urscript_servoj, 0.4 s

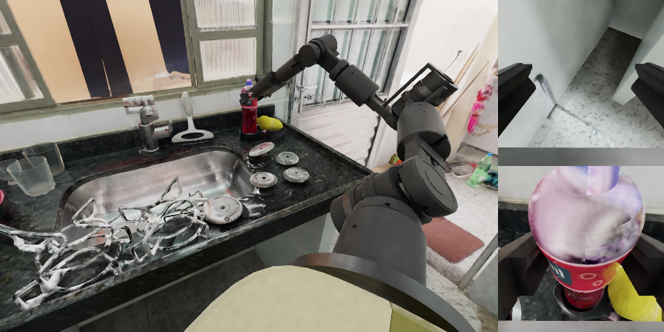R joints 37 7 -6 -76 73 66 14, 585 -819 158, 76 -32 -56, -39 -92 0, 52. L joints -81 -90 104 -99 19 45 -21, 601 415 -353, 74 2 -67, 1 -100 -1, 78. Torso joints 31. Base. Head -57 32. Camera 87 -43 435, 46 -71 -53, -84 -54 0
servoj([0.6457, 0.1165, -0.1104, -1.3346, 1.2791, 1.1532, 0.2411]) # right
rq_move(83) # right
servoj([-1.4077, -1.5722, 1.8212, -1.7336, 0.3242, 0.7841, -0.3689]) # left
rq_move(0) # left
set_torso([0.031])
set_base([0.000, 0.000, 0.0000])
set_head([-0.9989, 0.5604])

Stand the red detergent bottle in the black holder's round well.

servoj([0.6678, 0.1058, -0.1593, -1.3463, 1.2855, 1.1251, 0.2516]) # right
rq_move(156) # right
set_base([0.000, 0.000, -0.0006])
